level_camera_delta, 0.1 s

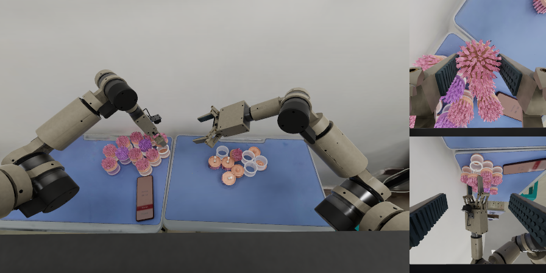R -25 501 401, -78 60 19, -15 11 -98, 76. L -173 617 450, 25 96 11, 58 -6 -81, 49. Base. Head 0 53. Camera 722, 0 80 60, 100 0 0

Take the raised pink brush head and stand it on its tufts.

R500500500500500500500 L503490499496497494486 B500500500 E500500
